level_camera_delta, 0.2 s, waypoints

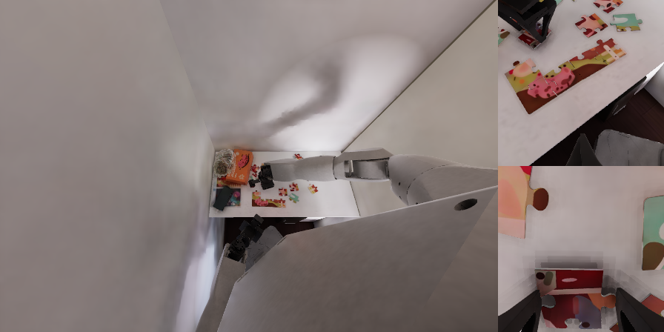R 100 965 339, 1 100 -2, -30 2 96, 53. L 44 847 104, 47 63 62, 79 1 -61, 0. Base. Head -38 65. Camera 983, 0 90 44, 100 0 0

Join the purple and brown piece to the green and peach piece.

R499505499500504500495 L500500500500500500500 B500500500 E500499
